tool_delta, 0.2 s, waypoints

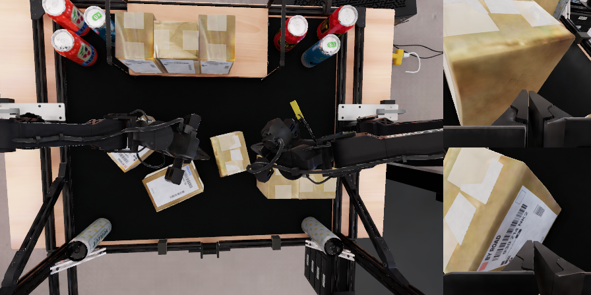R 132 632 -49, -61 79 3, 60 44 67, 0. L 0 637 -76, 81 46 -37, -29 -23 -93, 0. Camera 751, 7 99 -8, 100 -7 0

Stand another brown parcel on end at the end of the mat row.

R506485509500500499500 L510490510500500500501
